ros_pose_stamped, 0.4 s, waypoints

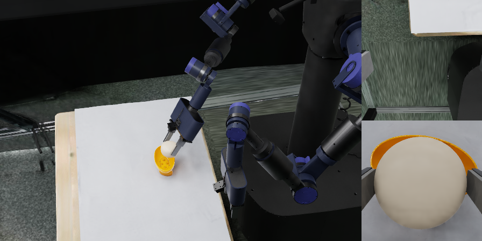R 545 95 103, 51 19 -84, 21 -97 -9, 71. L 412 478 224, -1 0 -100, -1 -100 0, 90. Camera 740 1512 1598, -12 -71 -69, -99 16 0
right_pose: {position: {x: 0.5449, y: 0.0947, z: 0.1029}, orientation: {x: -0.955, y: -0.091, z: -0.272, w: 0.071}}
right_gripper: {position: 0.0708}
left_pose: {position: {x: 0.4119, y: 0.4782, z: 0.2236}, orientation: {x: 1.000, y: -0.004, z: -0.006, w: 0.001}}
left_gripper: {position: 0.0898}

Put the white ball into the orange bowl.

right_pose: {position: {x: 0.5582, y: 0.0971, z: 0.0952}, orientation: {x: -0.955, y: -0.089, z: -0.274, w: 0.069}}
right_gripper: {position: 0.0648}
